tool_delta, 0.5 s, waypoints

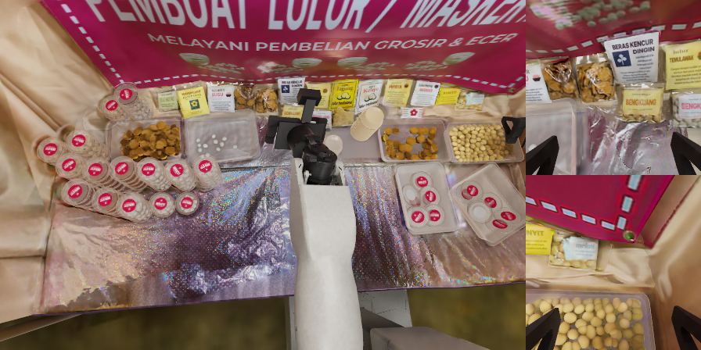R 690 634 340, 8 63 77, 99 -16 3, 89. L 87 628 323, -14 62 77, 98 18 3, 89. Base. Camera 775, 3 96 28, 100 -3 0

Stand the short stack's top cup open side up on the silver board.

R500450492508495488481 L501507496494501498489 B500500500
